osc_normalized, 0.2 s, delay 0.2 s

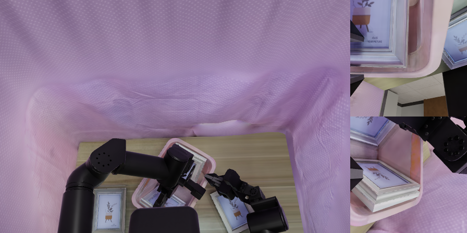R 331 -160 193, 47 71 -53, 83 -55 1, 0. L 230 40 174, -64 42 -64, -53 36 77, 45. Camera 53 -29 1412, 41 0 -91, -2 -100 -1

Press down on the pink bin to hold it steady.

[-0.009, -0.016, 0.193, 0.001, -0.005, 0.002, 1.00, 0.068, -0.045, 0.196, 0.000, 0.000, 0.000, 0.13]
